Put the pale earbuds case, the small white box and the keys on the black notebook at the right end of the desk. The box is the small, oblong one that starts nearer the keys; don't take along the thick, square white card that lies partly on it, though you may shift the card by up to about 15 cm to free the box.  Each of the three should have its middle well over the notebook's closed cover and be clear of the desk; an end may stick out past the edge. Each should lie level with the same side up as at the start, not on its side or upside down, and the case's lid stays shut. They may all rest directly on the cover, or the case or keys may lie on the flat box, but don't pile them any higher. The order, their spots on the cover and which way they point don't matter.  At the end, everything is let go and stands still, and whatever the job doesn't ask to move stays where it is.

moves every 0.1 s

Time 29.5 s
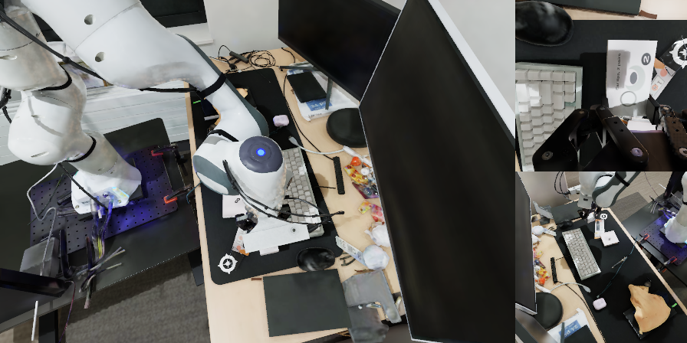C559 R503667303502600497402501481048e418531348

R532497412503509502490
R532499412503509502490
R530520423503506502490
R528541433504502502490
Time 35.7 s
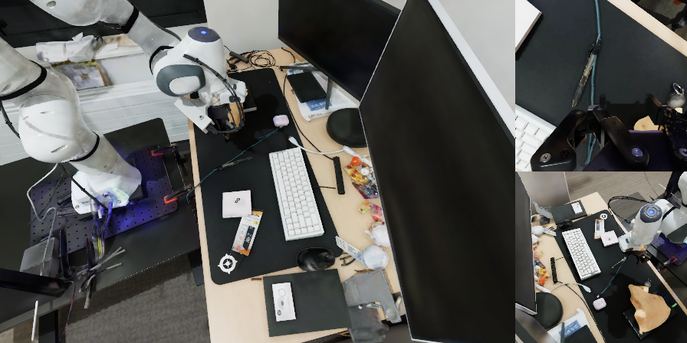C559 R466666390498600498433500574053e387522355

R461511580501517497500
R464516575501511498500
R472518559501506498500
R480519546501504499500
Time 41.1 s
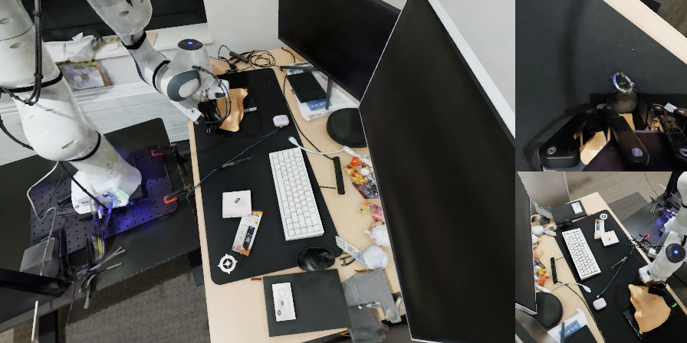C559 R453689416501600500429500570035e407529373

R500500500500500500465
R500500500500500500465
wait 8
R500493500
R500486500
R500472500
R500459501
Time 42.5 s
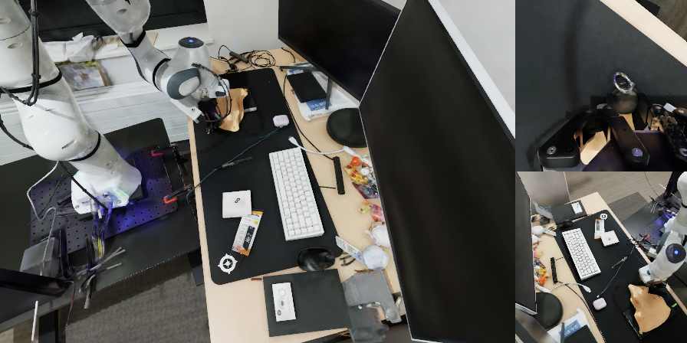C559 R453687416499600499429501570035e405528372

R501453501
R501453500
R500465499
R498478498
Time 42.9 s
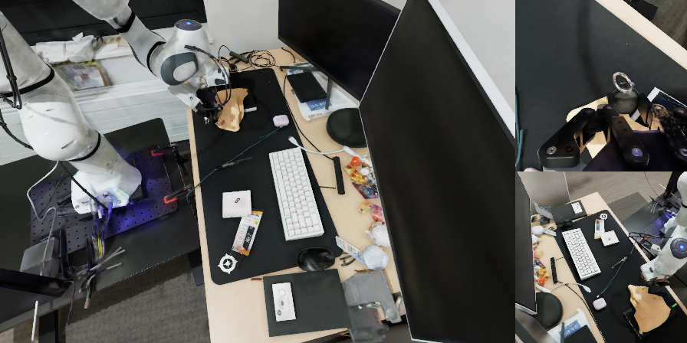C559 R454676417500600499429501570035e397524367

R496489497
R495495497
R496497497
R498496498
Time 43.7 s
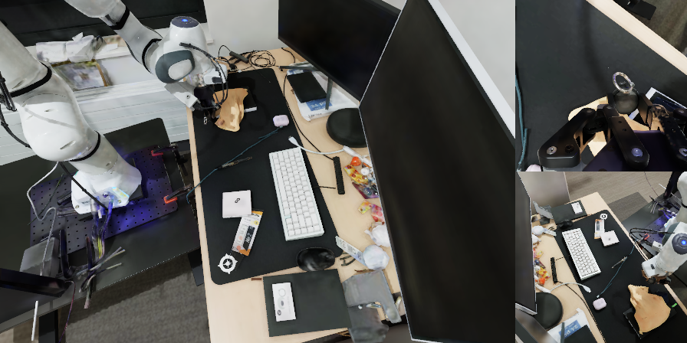C559 R453674416500600500429500570035e393523365

hold
hold
hold
hold
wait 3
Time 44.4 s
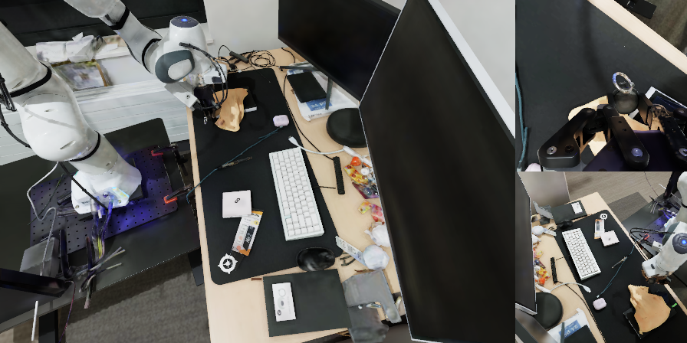C559 R453674416501600500429500571035e393523364

hold
R506501491500502500490
R512500481500503500490
R524499463500506500490
R533497449500508500490
R541495436500510500490
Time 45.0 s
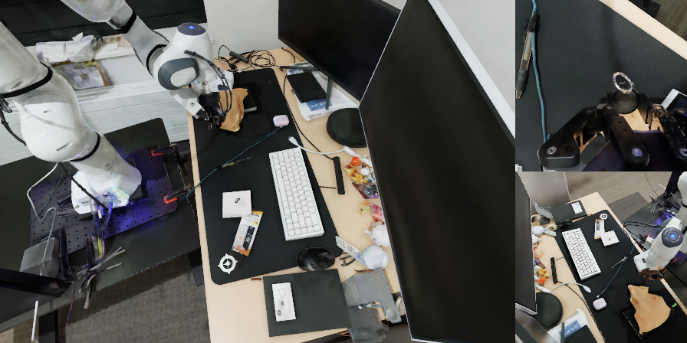C559 R460674406500600500434500575035e394523363

R545494429500511500490
R547492426500511500490
R548491426500511500490
R549490427500511500490
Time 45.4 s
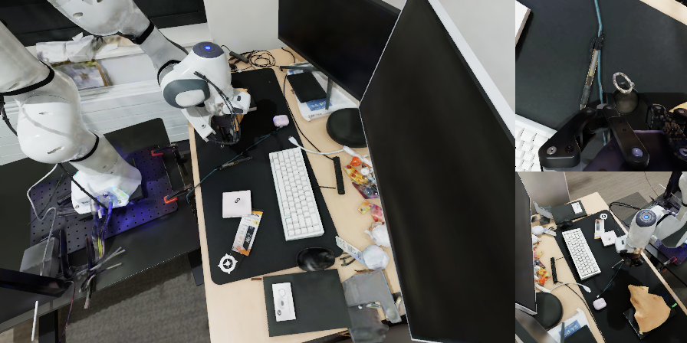C559 R474673383502600501443501582035e397523358

R549492428500511501490
R549494428499511502490
R550497428499511503490
R551499427499511504490
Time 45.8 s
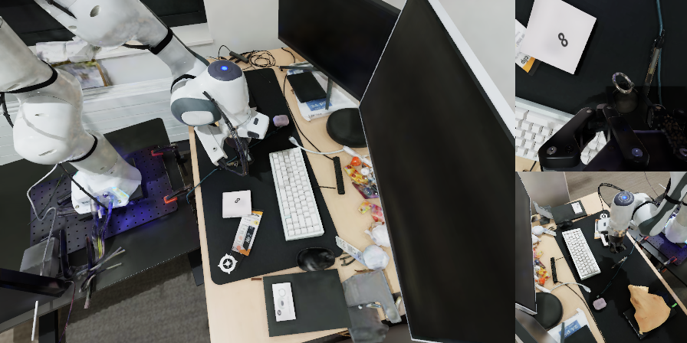C559 R487669360504600501454501589035e401524354

R552500427499511504490
R554500426499511504490
R554501426499511504490
R555501425499511504490
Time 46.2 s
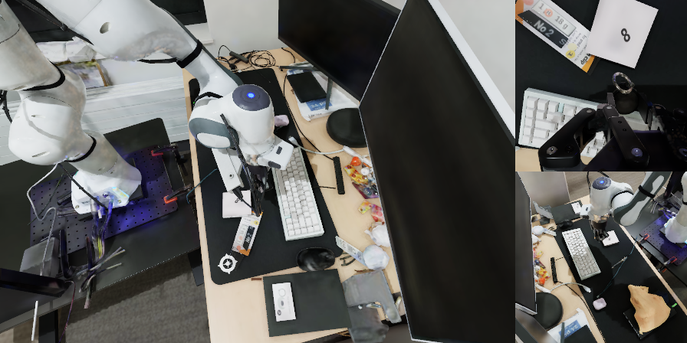C559 R501668338504600501465501594035e410527352

R555502425499511504490
R556502425499511504490
R556502425500511504490
R557503425500511504490
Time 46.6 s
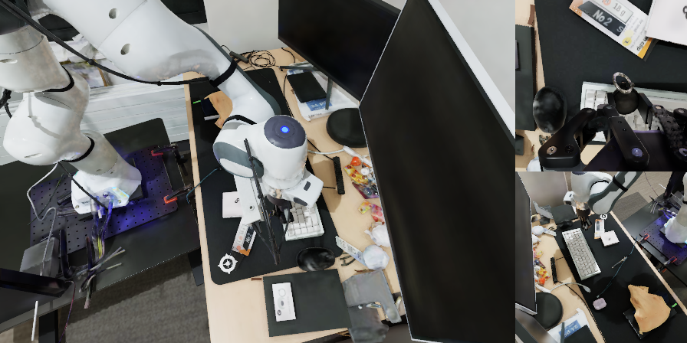C559 R516666315504600500477501597035e422533348

R557503424500511504490
R558503424500511504490
R558503424500510504490
R559506424500506504490
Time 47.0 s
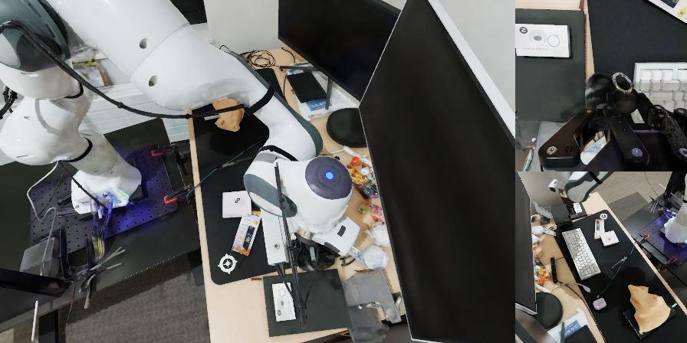C559 R530664293503600500489500599035e434543342

R560509424499503504490
R553529434499501504490
R548549445500500504490
R535561467500499503490
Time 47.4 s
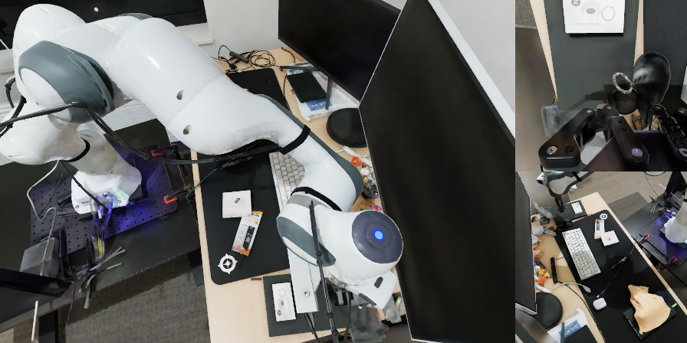C559 R542670273502600500492500600035e445559333

R525565483500499503490
R517551494500498503490
R515535499
R514517499
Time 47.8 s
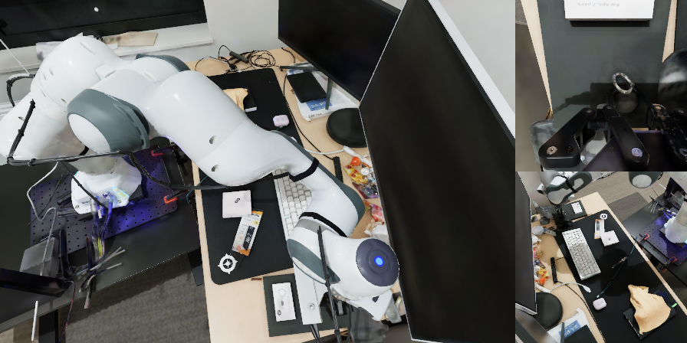C559 R544686270499600501491499600035e451572329

R512507499
R509502499
R507501499
R506502500
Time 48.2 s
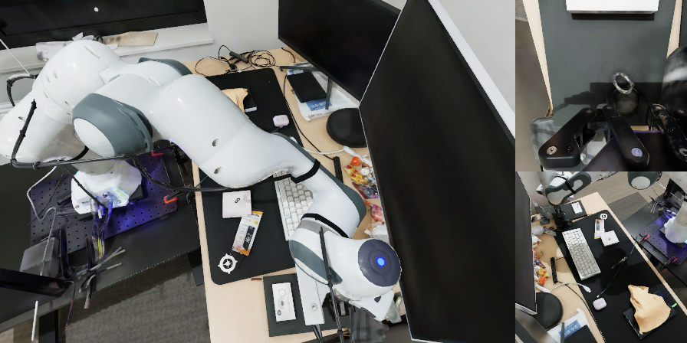C559 R546686270500600500491500600035e451573328

R505503500
R504503501
R502503501
R500502500
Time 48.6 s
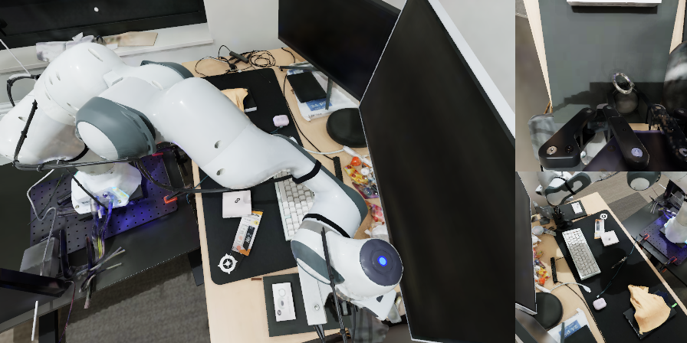C559 R547687270500600500490500599035e452575328

hold
hold
hold
hold
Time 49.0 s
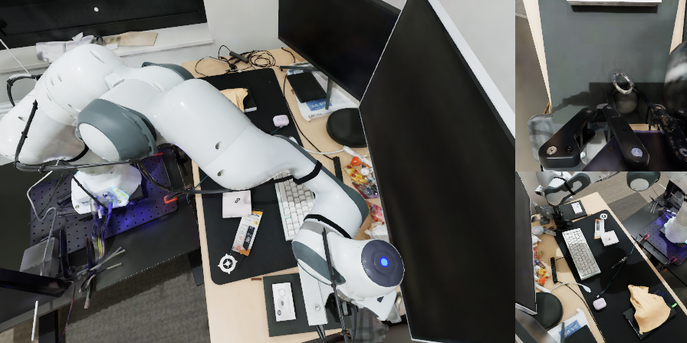C559 R547687270500600500490500599035e452575328

hold
R499499500500501500517
R499499500500501500517
R499499500500501500517
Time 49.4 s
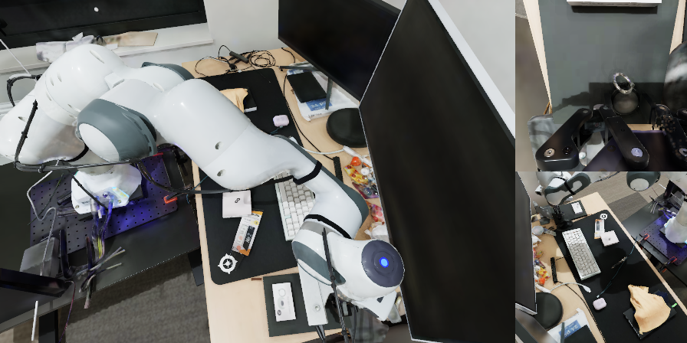C559 R547687270500600500490500599046e452575328

R499499500500501500510
hold
hold
hold
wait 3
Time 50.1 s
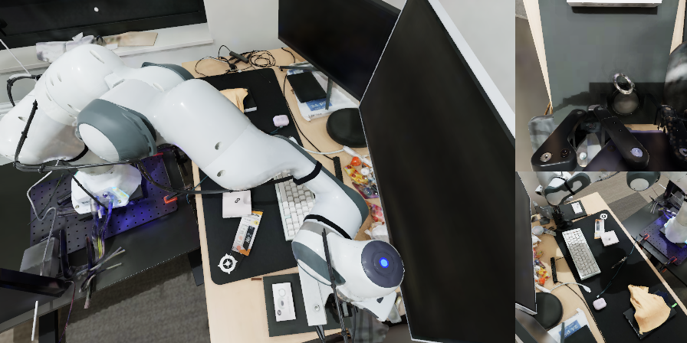C559 R547687270500600500490500600051e452575328

hold
R500488501
R500476501
R499453506500500500517
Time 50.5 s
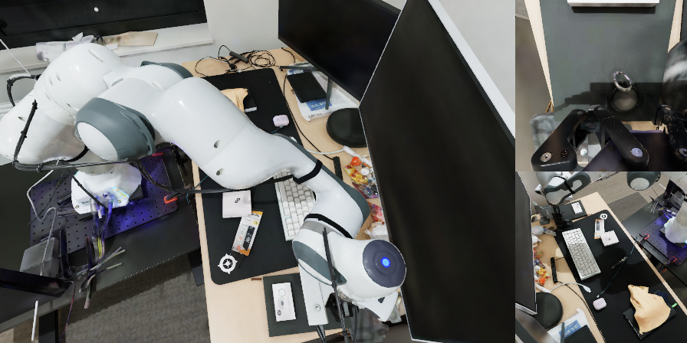C559 R547684270500600501491499600053e451573328

R497435510500499500517
R491433533499499501514
R484440555
R477464578
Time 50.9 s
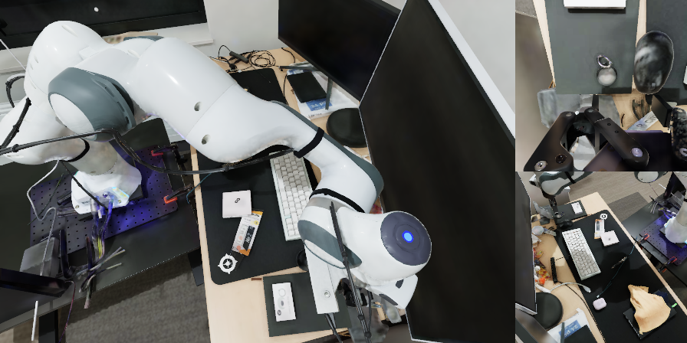C559 R549666278501600501491499600069e447563333

R472484592
R468497595498501502500
R468503592
R467503589
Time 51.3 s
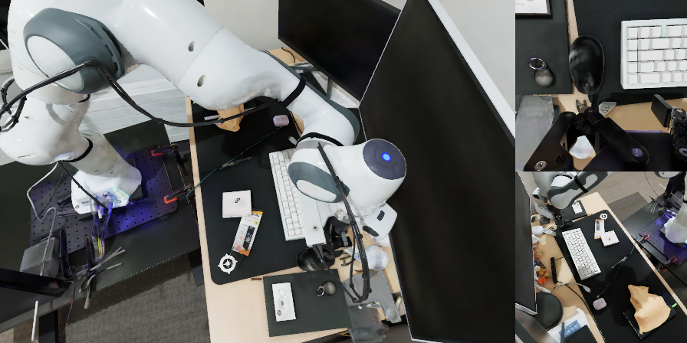C559 R545664307498600502491498600069e442551345

R468501586
R470499586
R471498586
R473498586
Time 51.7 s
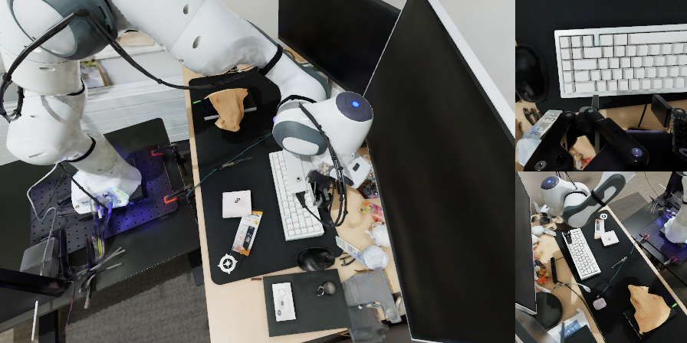C559 R538665335497600501492499600069e436544355

R474498586
R476498585
R477498585499501497500
R478499584499501497500
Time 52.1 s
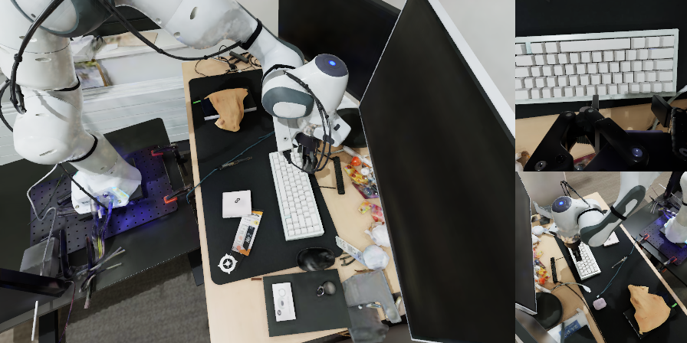C559 R533665363497600501492499600069e431540363

R479499584499501497500
R479500583
R481501583
R482505583
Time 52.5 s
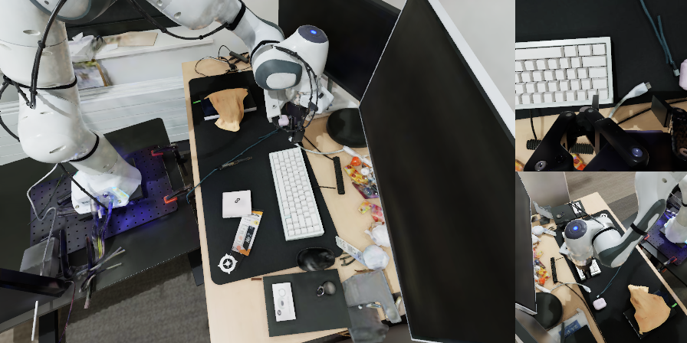C559 R527665391498600501493499600069e427539370

R483508583
R486513576
R491518571
R497520554
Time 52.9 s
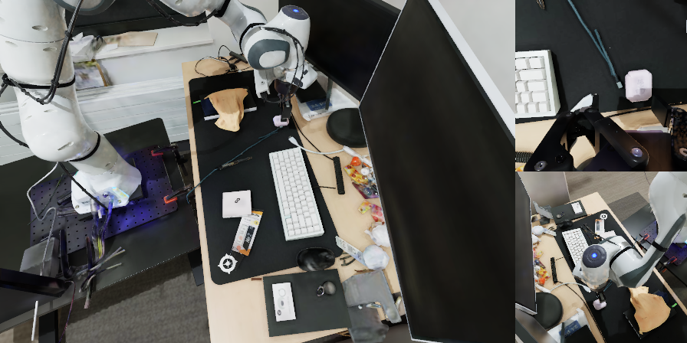C559 R520667415498600501493498600069e426540377

R503520542498500498500
R508515523
R510510511
R510506503
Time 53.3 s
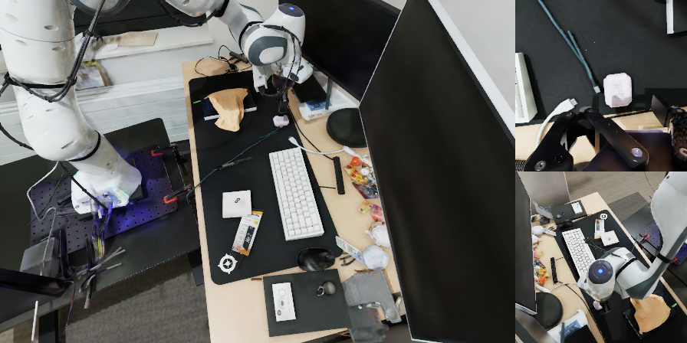C559 R519670423498600501493499600069e427543381

R509504501
R508504500
R507504500
R506505500
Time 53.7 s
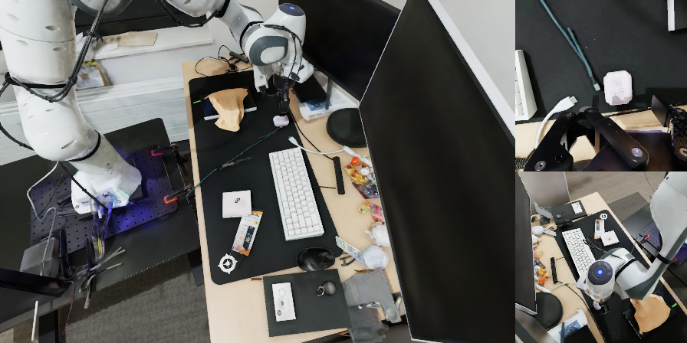C559 R520671423498600500493500600069e428543382

R505504500
R503503500
R502501500
hold
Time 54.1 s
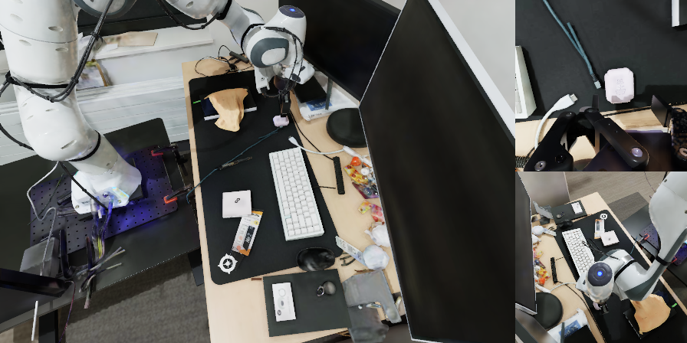C559 R521672423499600500493500600069e428544382

hold
hold
hold
hold
hold
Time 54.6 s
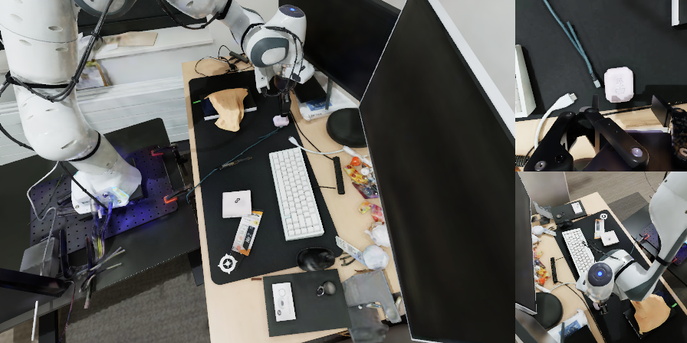C559 R521672423500600500493500600069e429544382

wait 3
R503506500500497500500
R507512501500493500500
R511525502500487500500
R514536503501482500500
R513543502501485500500
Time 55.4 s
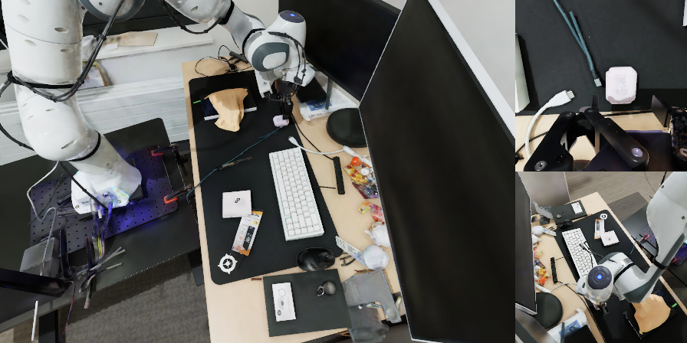C559 R523677423500600499484501599069e431547384

R510545502501489501500
R508537501501493501500
R507529502502495501500
R506516503502496500500
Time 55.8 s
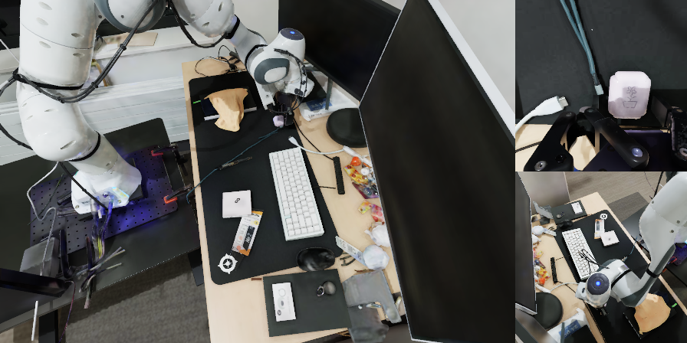C559 R524688423500600498479502598069e435553386

R505508503502496500500
R504502503502497500500
R504500502502497501500
R503501502502497501500
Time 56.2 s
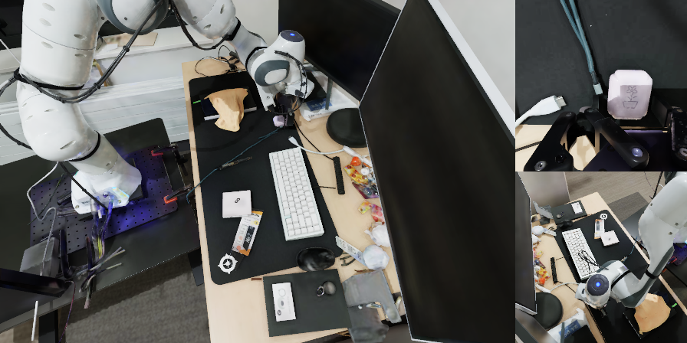C559 R524689424501600498478502598069e436554386

R503501501502497501500
R502502500
R501502500
hold
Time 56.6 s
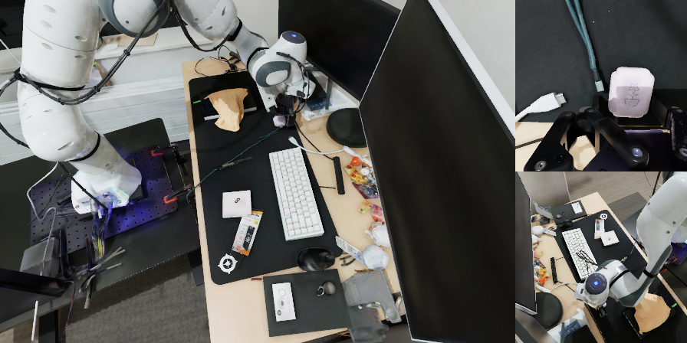C559 R525689423500600500476500597069e437554385

hold
hold
hold
hold
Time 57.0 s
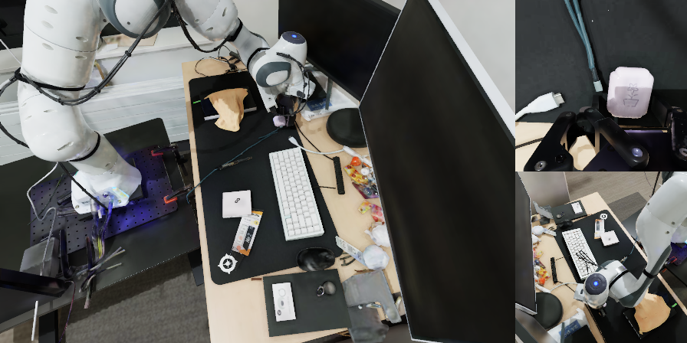C559 R525689424500600500475500597069e437555385

hold
hold
R499500500500500500460
R499500500500500500460
R500500500500500500460
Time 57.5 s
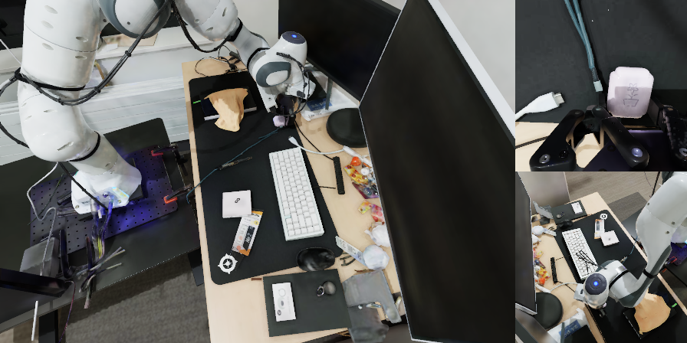C559 R525689424500600500475500597052e437555385

R499500500500500500460
R499500499500501500460
R499500499500500500460
R499500500500500500460
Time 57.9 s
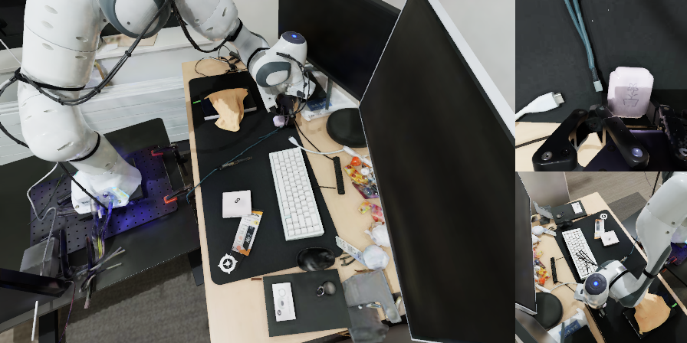C559 R525689424500600500475500597049e437554385

R499500500
R499500499
R499500499
R499500500
R499492500
R499485499
R499471499
R499458499
R498452499
R496452499
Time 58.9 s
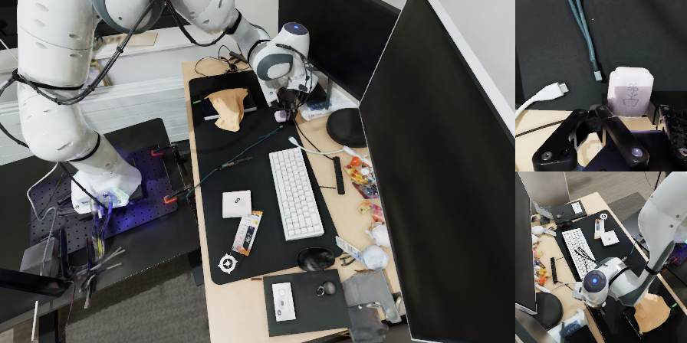C559 R526681424500600501476499597049e435551384

R495465498
R494479497
R494490496
R494495496
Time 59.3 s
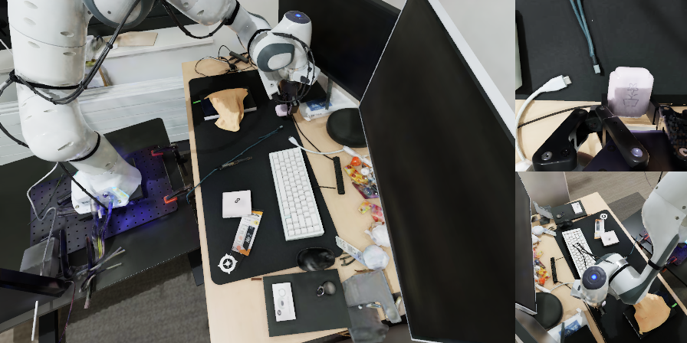C559 R526675425500600501476499597049e433548382

R494496496
R494495496
R495495497
R496495497
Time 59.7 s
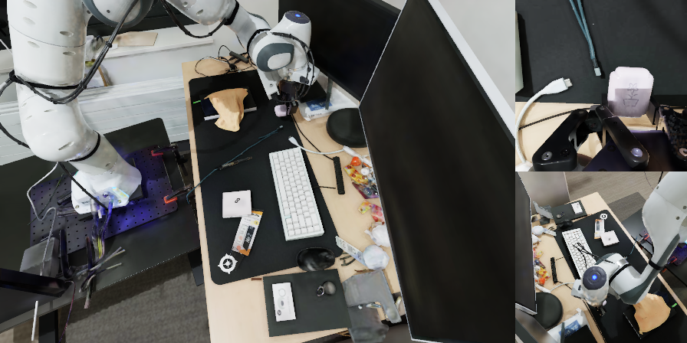C559 R526675424500600501476499597049e432548382

R497495498
R499497498
R500498498
R500500499
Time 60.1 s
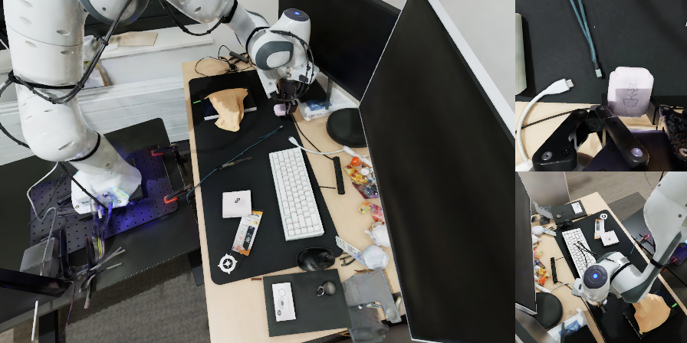C559 R525674424500600500475500597049e432547382

hold
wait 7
R502500489
R503500477500502500490
R504498454
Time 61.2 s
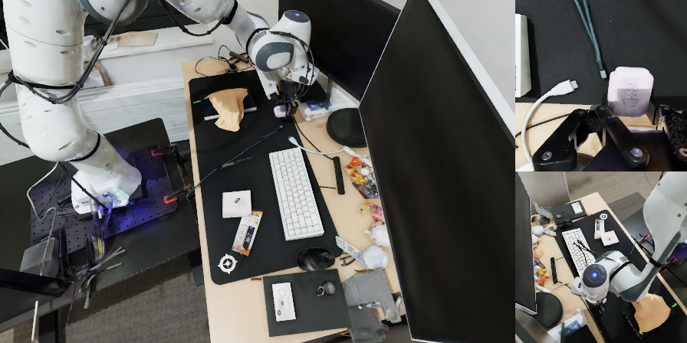C559 R525674421499600499476501597049e432546381

R505496435500502500490
R505494418501502500490
R505492410
R504491407502501498490
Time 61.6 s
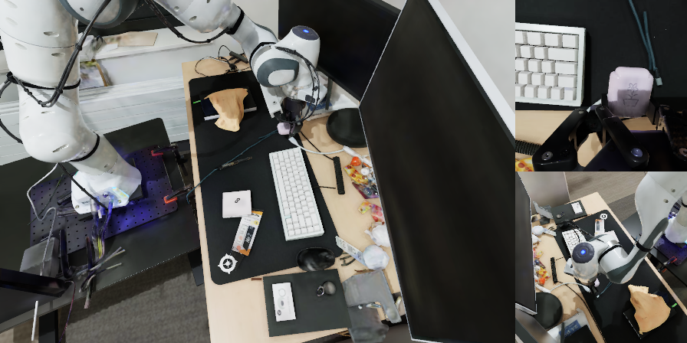C559 R528674397498600497480502598049e431544374

R502492409503501498490
R502492412503501498490
R502493414503501498490
R503493415503501498490
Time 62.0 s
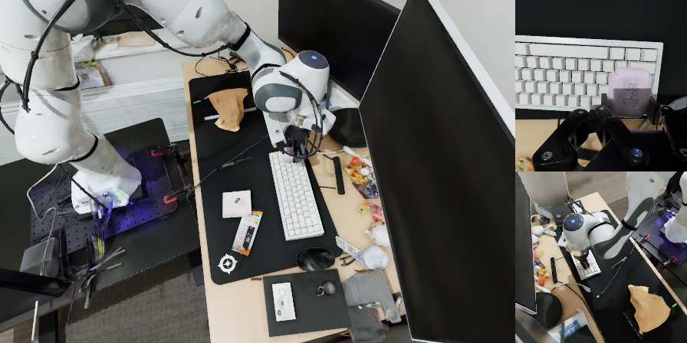C559 R528672367498600497483503598049e431540364

R505493415504501498490
R506493415504501498490
R507494414504501498490
R508494414503501498490
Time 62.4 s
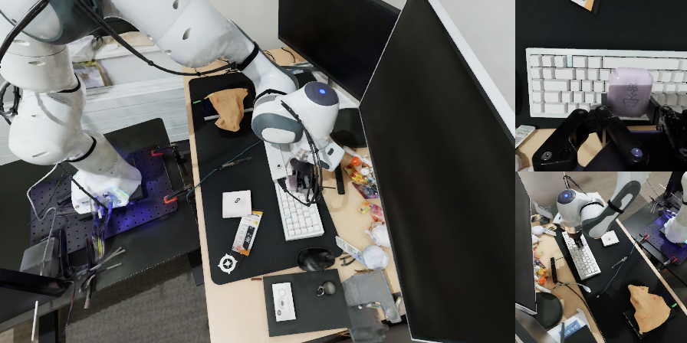C559 R529670339498600497485502599049e431540356

R510493414503501498490
R513494415503501499490
R515496414503501499490
R517499412503501499490
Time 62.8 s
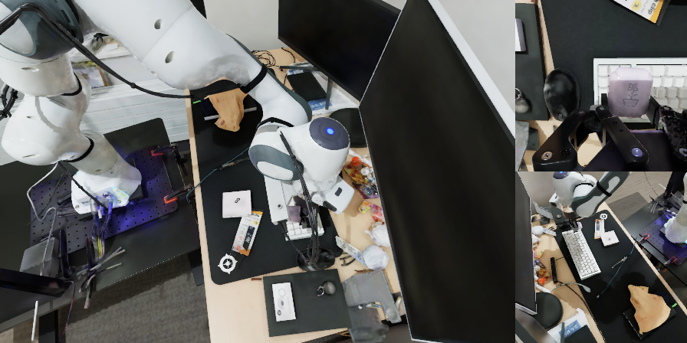C559 R529666312499600498488502599049e432541347

R518501411502501500490
R519503410502501500490
R520503410
R521505409
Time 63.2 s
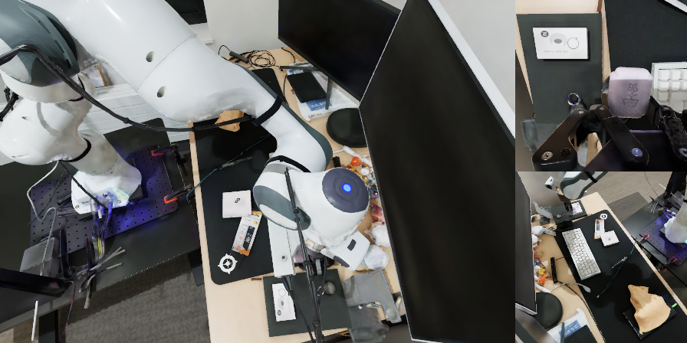C559 R529664285499600498491502600049e436546338

R522507408503499499490
R522527418503499499490
R521547428503499499490
R520562453502498499490
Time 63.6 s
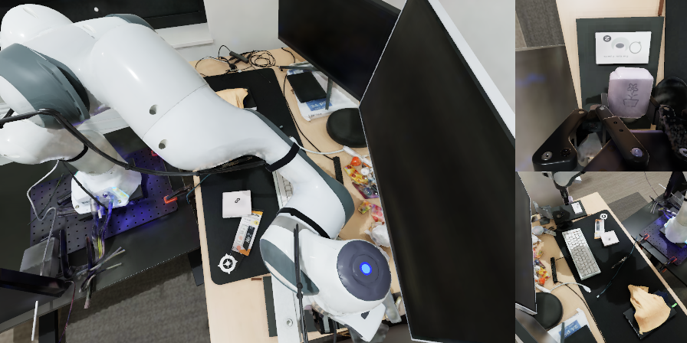C559 R530669260498600498492502600049e441556328

R520568474502498499490
R520557490502497498490
R521543496502498497490
R519524496502498496490
